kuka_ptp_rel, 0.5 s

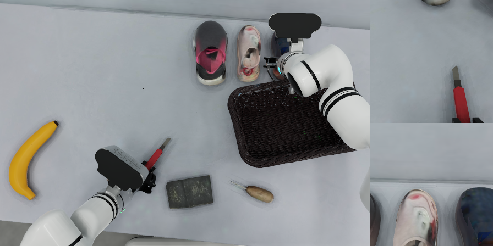R joints 71 104 33 24 -112 38 34, 556 -209 44, 47 -4 -88, -3 -100 3, 13. L joints 2 -106 137 111 -4 -58 -19, 276 112 41, 47 -25 -85, -55 -83 -6, 18. Camera 169 -3 879, 26 3 -97, 3 -100 -3

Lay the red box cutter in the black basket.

R: PTP_REL {A1 -0.58, A2 -7.35, A3 -1.85, A4 13.73, A5 -3.00, A6 4.58, A7 8.45}
R: GRIP(27.3)
L: PTP_REL {A1 -0.21, A2 0.28, A3 -0.40, A4 2.07, A5 -0.42, A6 -2.07, A7 0.01}
L: GRIP(0.0)
